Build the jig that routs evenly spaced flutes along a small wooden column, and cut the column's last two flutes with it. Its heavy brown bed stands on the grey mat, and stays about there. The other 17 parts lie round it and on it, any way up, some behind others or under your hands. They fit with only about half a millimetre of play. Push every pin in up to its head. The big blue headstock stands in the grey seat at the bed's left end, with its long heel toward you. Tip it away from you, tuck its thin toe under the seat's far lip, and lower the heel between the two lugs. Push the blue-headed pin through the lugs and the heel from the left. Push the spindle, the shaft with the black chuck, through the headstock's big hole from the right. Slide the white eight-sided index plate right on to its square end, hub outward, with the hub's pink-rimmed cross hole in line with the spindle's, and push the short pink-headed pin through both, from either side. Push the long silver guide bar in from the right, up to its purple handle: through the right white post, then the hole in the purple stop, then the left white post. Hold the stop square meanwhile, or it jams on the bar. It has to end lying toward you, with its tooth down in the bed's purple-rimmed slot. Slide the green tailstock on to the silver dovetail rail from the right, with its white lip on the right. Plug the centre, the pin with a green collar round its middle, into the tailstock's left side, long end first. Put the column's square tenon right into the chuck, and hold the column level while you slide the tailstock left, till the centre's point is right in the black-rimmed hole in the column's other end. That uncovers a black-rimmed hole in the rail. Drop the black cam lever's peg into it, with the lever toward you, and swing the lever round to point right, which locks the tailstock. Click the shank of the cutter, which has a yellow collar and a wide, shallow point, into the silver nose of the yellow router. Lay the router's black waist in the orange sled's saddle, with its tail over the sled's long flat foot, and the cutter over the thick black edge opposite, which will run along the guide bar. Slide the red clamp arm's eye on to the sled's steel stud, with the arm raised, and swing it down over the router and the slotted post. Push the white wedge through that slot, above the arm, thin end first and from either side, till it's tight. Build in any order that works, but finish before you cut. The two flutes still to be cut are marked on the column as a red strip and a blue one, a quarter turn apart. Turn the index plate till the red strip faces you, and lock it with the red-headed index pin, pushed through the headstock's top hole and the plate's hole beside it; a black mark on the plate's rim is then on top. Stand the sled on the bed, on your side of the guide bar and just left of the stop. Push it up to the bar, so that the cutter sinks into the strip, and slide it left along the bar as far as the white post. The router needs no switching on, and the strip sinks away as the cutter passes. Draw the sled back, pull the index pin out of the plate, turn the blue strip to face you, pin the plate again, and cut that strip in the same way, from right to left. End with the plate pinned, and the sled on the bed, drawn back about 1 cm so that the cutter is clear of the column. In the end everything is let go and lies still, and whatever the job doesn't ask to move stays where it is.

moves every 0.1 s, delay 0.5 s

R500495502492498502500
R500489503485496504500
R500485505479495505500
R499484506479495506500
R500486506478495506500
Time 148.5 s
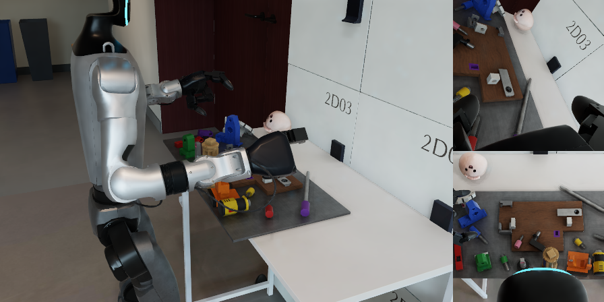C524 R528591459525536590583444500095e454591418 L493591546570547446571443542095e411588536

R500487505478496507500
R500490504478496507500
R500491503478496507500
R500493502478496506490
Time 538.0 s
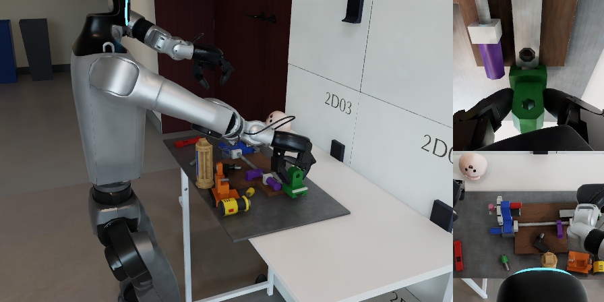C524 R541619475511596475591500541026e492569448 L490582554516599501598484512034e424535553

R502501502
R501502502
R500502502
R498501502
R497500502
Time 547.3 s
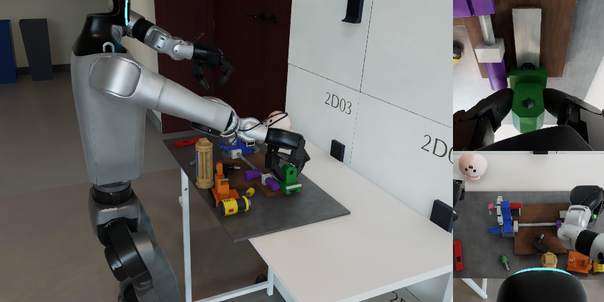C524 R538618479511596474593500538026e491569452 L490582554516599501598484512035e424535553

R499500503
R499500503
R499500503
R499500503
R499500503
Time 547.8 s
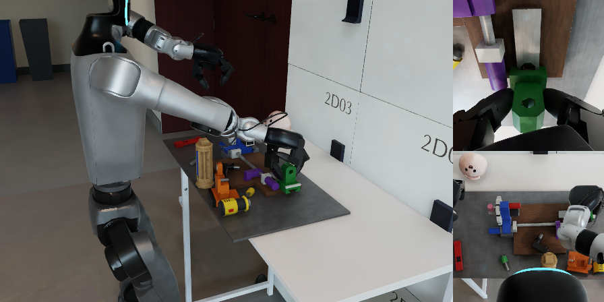C524 R538618480511596475592499538026e491569452 L490582554516599501598484512035e424535553

R499500503
R499500502
R499500502
R499500502
R499500502
R499500502
R499500501501501500490
R499500500501503501490
R499500501499501500490
R499500501496498498490
R499500501498496499490
R500500500501495500490
R499500502501497501490
R499500502500501500490
hold
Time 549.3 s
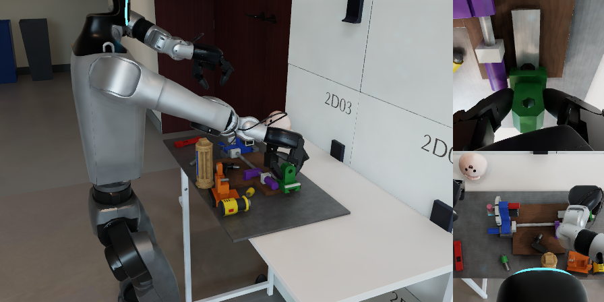C524 R537618480511596475593499538026e491569453 L490582554516599501598484512035e424535553

hold
hold
hold
R500500499503503501490
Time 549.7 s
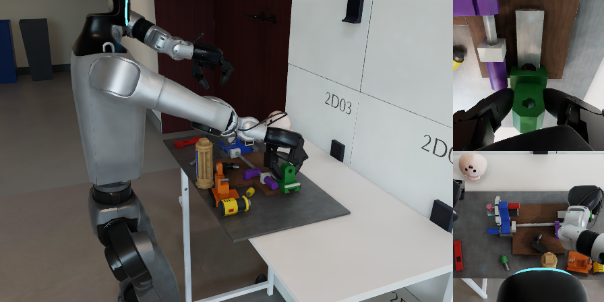C524 R537618481511596476591500541026e491569452 L490582554516599501598484512035e424535553

R500500498505506503490
R500500499501505501490
R499500500495504498490
R499500500493499497490
R500500500493495497490
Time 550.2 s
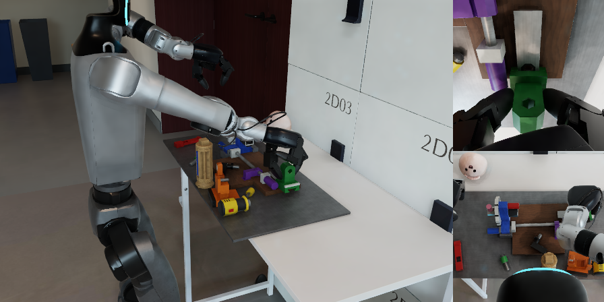C524 R537618481511596475592499539026e491569453 L490582554516599501598484512035e424535553

R500500499497492499490
R501500498500492499490
R501500499505494502490
R502500497507497503490
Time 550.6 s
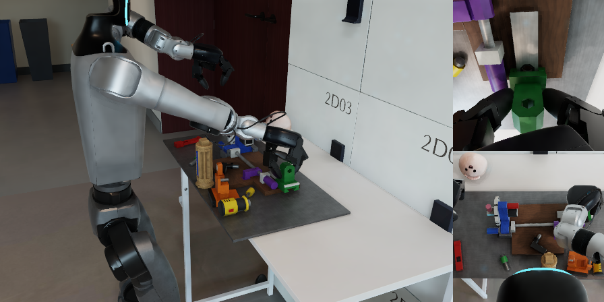C524 R537618481510596475594500535027e491569454 L490582554516599501598484512035e424535553

R501501499504502502490
R500501500499506499490
R501501498497507498490
R501501497498503499490
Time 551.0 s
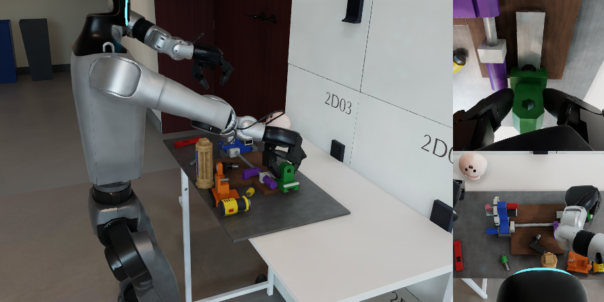C524 R536618482512596474590500543027e491569453 L490582554516599501598484512035e424535553

R501500496
R501500496
R501501496
R501501496
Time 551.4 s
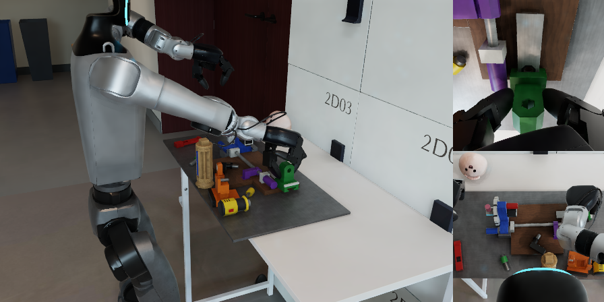C524 R536618482511597477591500541027e491569452 L490582554516599501598484512035e424535553

R501500496
R501500497
R500501497
R500501497
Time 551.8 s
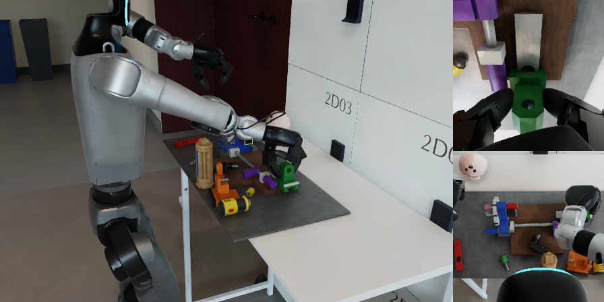C524 R536618482511597476591499540027e491569453 L490582554516599501598484512035e424535553

R500501498
R500501498
R500501498
hold
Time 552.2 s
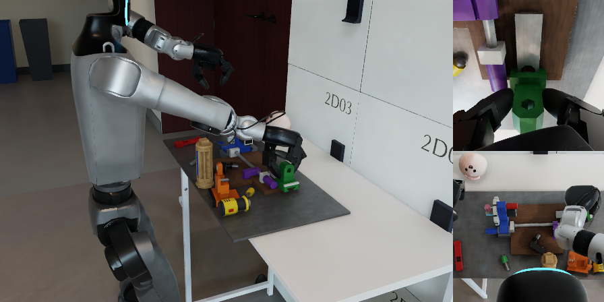C524 R536618482511596476591499541027e491569453 L490582554516599501598484512035e424535553

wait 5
R500501498502501501490
R501502497505500502490
R500502499505500502490
R499501501503500502490
R498501504
R496502506
R496501507
R495501509
R496501508
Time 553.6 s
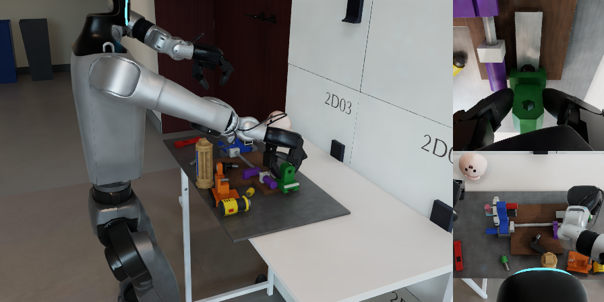C524 R537618482511597480591499541027e491569452 L490582554516599501598484512035e424535553

R497501505
R498501502
R498501502
R498501502
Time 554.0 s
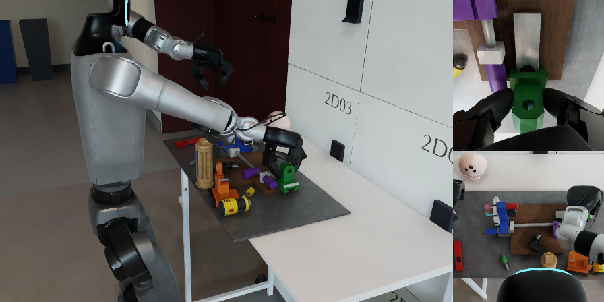C524 R536618483511597480592498540027e491570452 L490582554516599501598484512035e424535553

R498501502
R498501502
R499501502
R499501502
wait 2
R498501504
R497501507
